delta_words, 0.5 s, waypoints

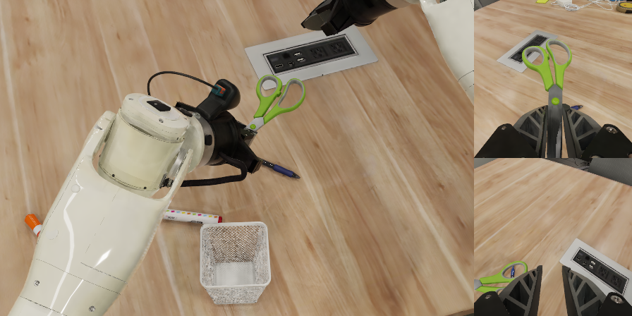R 115 564 623, -56 74 37, 55 0 83, 18. L 12 663 490, 49 66 57, 75 1 -66, 16. Camera 806, 0 83 56, 100 0 0

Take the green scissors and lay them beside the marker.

R left 1 down 1 tipaway 0 close 1 L left 146 down 17 near 115 tipnear 1 cw 1 tipright 1 close 16
